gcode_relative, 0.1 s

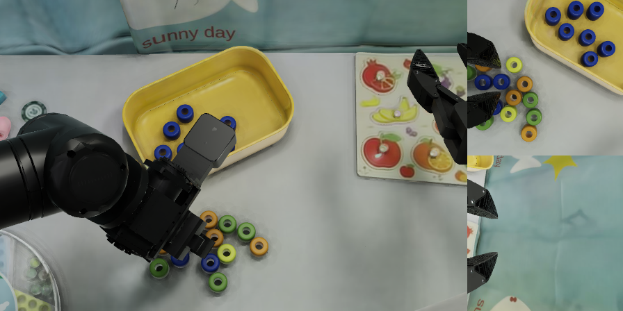R 511 -206 226, 94 7 -34, 8 -100 0, 49. L 348 135 45, 13 -11 -98, -63 -78 0, 34. Camera 141 85 859, 37 -3 -93, -8 -100 0

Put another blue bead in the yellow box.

T1 G91 G1 X0.0 Y0.0 Z0.0 A0.0 B0.0 C0.0 S49.6
T2 G91 G1 X0.4 Y-0.3 Z0.0 A0.0 B0.0 C0.0 S33.9
